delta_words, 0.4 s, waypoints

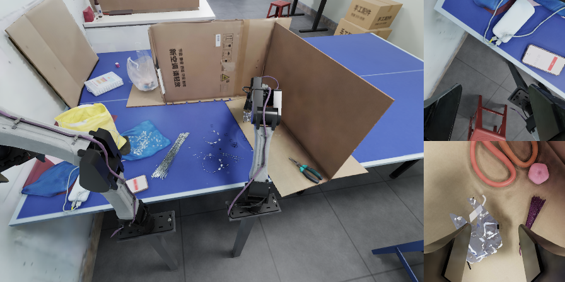R 248 742 898, 27 72 64, 92 1 -40, 62. L -526 463 315, -38 84 39, 71 -1 71, 87. Camera 793, 0 75 67, 100 0 0

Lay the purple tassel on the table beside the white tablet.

R right 39 up 28 near 2 tipaway 7 cw 12 tipright 2 close 9 L right 0 tipaway 0
